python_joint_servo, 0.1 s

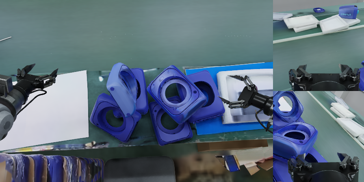R joints -133 15 112 109 45 -13 -55, 452 -347 241, 62 56 -55, 78 -48 39, 88. L joints 52 32 -24 -115 -123 26 -4, 538 332 312, 78 -20 -59, -26 -97 -2, 88. Camera 182 14 1045, 32 -2 -95, -5 -100 0
right.servo_j([-2.316, 0.259, 1.948, 1.909, 0.781, -0.227, -0.952])
right.gripper.move(0.088)
left.servo_j([0.910, 0.563, -0.421, -2.010, -2.140, 0.455, -0.069])
left.gripper.move(0.088)

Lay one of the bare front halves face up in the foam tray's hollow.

right.servo_j([-2.348, 0.024, 1.991, 1.814, 0.753, -0.103, -0.983])
